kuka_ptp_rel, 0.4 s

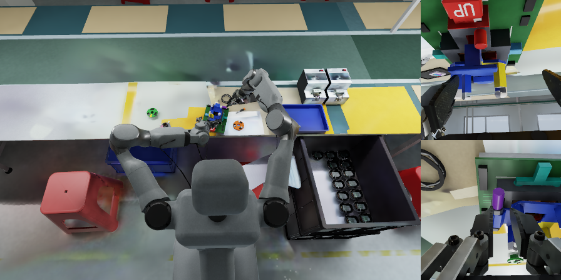R joints -139 -76 68 34 -97 10 68, 711 -100 103, 9 51 -85, -98 19 1, 21. L joints 141 60 -93 -107 54 2 54, 614 18 96, 78 -18 -61, 22 98 -1, 83. Camera -160 26 1257, 47 -1 -88, -2 -100 0

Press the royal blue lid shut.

R: GRIP(20.5)
L: PTP_REL {A1 0.74, A2 0.51, A3 2.20, A4 -0.24, A5 0.96, A6 2.50, A7 -0.54}
L: GRIP(83.1)
